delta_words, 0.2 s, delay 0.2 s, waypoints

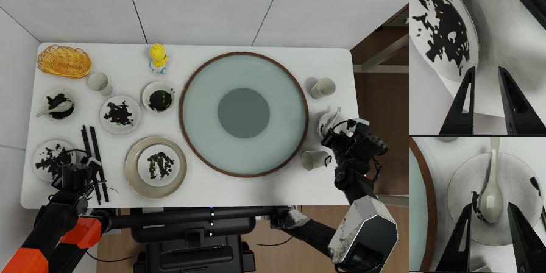R 480 775 155, 24 67 70, 95 0 -32, 32. L -392 813 -1, -48 80 36, 65 60 -48, 23. Camera 853, 5 98 17, 100 -5 0

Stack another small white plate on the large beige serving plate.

R right 8 down 8 away 10 cw 1 close 1 L left 2 up 2 tipaway 1 cw 2 tipleft 1 open 1
